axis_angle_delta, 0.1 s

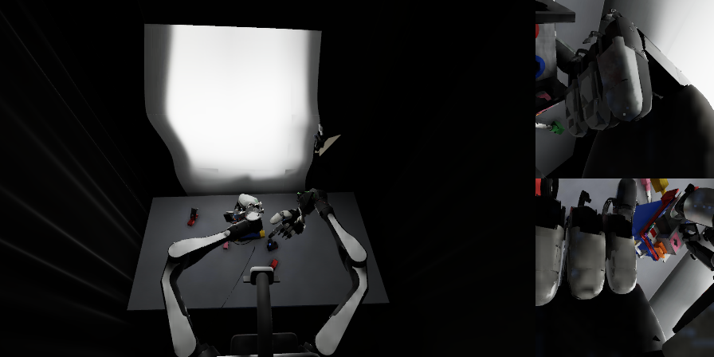R 419 -64 245, -24 97 4, 7 -3 100, 89, tips 24 135 75, 30 18 84, 25 75 10, 40 75 -2, 55 74 -17. L 528 59 155, -2 -25 -97, 99 13 -6, 39, tips 34 -106 71, 34 -40 73, 16 -73 11, 30 -72 -4, 44 -72 -18. Camera -43 -9 1192, 62 -3 -79, -2 -100 3

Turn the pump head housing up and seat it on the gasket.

right position: 0.0 0.0 0.0; rotation: -0.57 -0.72 -0.39 0.1; gripper: 9.5; thumb: 0.0 0.0 0.0; index: 0.0 0.1 0.0
left position: 0.0 0.1 -0.4; gripper: 0.0; thumb: 0.0 0.0 0.0; ring: 0.0 0.0 0.0
